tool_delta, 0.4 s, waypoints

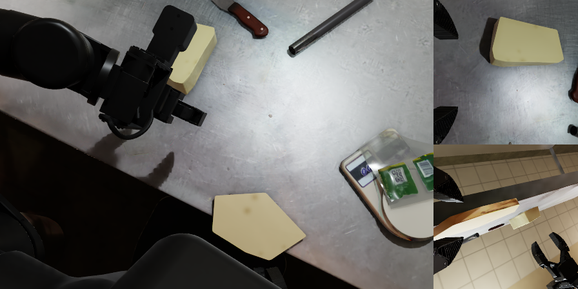R 101 766 -102, -13 5 99, 38 -92 10, 49. L -82 650 224, 13 96 24, 88 0 -47, 90. Camera 778, 0 98 22, 100 0 0

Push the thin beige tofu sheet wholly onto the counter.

R496513500506480584507 L500500500500500500499
